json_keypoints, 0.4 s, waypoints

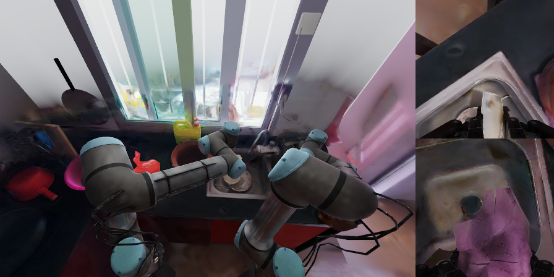R 500 -516 246, 0 0 -100, -98 18 0, 80. L 430 -72 323, -5 3 -100, 57 82 0, 25. Camera -99 0 1113, 70 3 -72, 5 -100 1
{"right": {"points": [500.1, -515.9, 366.0, 548.9, -524.8, 245.9, 450.7, -506.7, 246.1]}, "left": {"points": [435.3, -75.0, 442.7, 442.6, -53.2, 322.8, 416.8, -90.4, 323.0]}}

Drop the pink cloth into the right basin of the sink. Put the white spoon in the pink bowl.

{"right": {"points": [538.7, -581.7, 315.2, 568.3, -575.7, 195.1, 508.4, -587.6, 195.3]}, "left": {"points": [426.2, 60.7, 483.6, 426.4, 72.7, 363.7, 414.9, 56.0, 363.8]}}
